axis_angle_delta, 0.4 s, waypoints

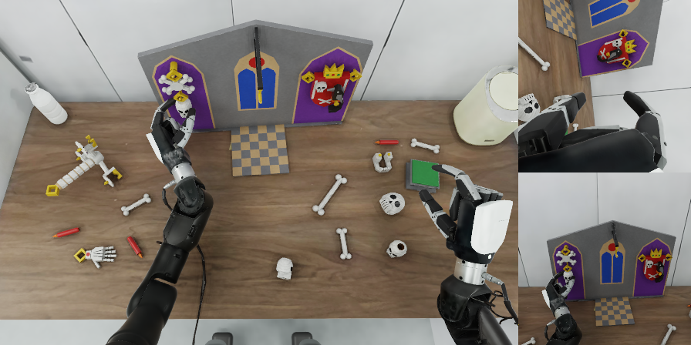R 395 -320 249, 84 41 -36, 44 -11 89, 49, tips -11 119 180, -8 189 174, -12 129 110, -34 125 105, -51 127 109. L 631 180 159, 71 -50 50, 54 84 8, 36, tips 54 127 170, 50 185 164, 41 131 105, 62 128 97, 78 128 96. Camera 149 0 849, 41 0 -91, -1 -100 0

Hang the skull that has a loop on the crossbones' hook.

right position: 0.0 0.0 0.0; rotation: 0.66 -0.19 -0.72 0.1; gripper: 5.6; thumb: 0.0 0.1 0.0; index: 0.0 0.0 0.0; middle: 0.0 0.0 0.0
left position: 0.0 -0.1 0.0; rotation: 0.02 -0.21 -0.98 0.3; gripper: 4.7; thumb: 0.0 -0.2 0.0; index: 0.0 0.1 0.0
